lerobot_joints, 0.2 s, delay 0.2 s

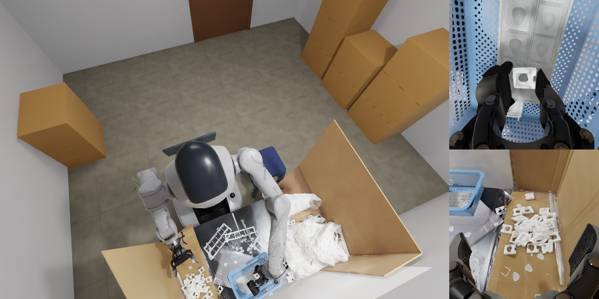R joints -128 -78 96 -134 -78 -6 15, 347 -233 183, 94 17 -30, 18 -98 -2, 121. L joints 23 -73 -12 -46 43 -43 -41, 521 113 24, 9 -33 -94, -96 -26 0, 26. Camera 377 -35 1479, -43 17 -89, 37 93 0
{"right_j1.pos": -127.7, "right_j2.pos": -78.5, "right_j3.pos": 95.5, "right_j4.pos": -134.3, "right_j5.pos": -78.2, "right_j6.pos": -5.9, "right_j7.pos": 15.3, "right_grip.pos": 100, "left_j1.pos": 22.7, "left_j2.pos": -72.6, "left_j3.pos": -12.3, "left_j4.pos": -45.6, "left_j5.pos": 43.0, "left_j6.pos": -43.4, "left_j7.pos": -41.0, "left_grip.pos": 22}

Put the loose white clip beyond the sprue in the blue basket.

{"right_j1.pos": -127.7, "right_j2.pos": -78.5, "right_j3.pos": 95.5, "right_j4.pos": -134.3, "right_j5.pos": -78.2, "right_j6.pos": -5.9, "right_j7.pos": 15.3, "right_grip.pos": 100, "left_j1.pos": 22.6, "left_j2.pos": -72.7, "left_j3.pos": -12.1, "left_j4.pos": -45.3, "left_j5.pos": 43.5, "left_j6.pos": -43.4, "left_j7.pos": -40.6, "left_grip.pos": 37}
